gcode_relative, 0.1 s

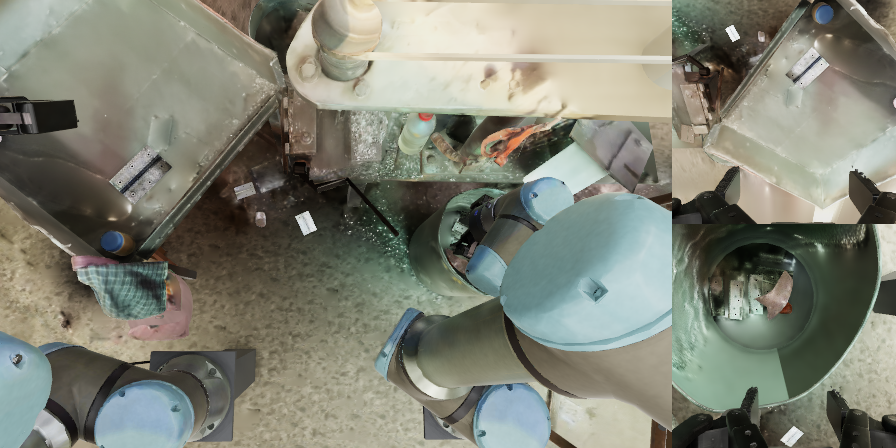R 321 -290 411, 0 13 -99, -91 40 5, 59. L 370 327 905, 49 1 -87, -1 100 0, 88. Camera 158 4 1351, 19 -2 -98, 0 -100 2

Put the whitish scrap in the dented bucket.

T1 G91 G1 X-8.1 Y25.3 Z-6.7 A2.5 B-1.4 C6.1 S58.5
